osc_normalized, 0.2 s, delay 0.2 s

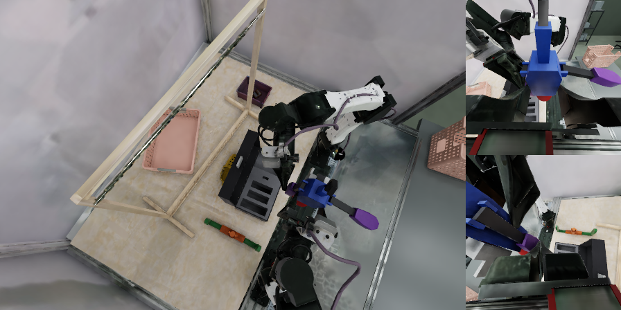R 131 40 359, -40 88 -27, 89 30 -34, 0. L 69 66 422, 0 -100 -6, -100 0 1, 62. Camera 206 209 1007, 14 -27 -95, -89 -46 0

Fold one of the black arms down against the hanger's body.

[0.000, 0.000, 0.003, 0.003, -0.001, -0.009, 1.00, 0.000, 0.002, -0.002, -0.003, 0.004, -0.001, 0.51]
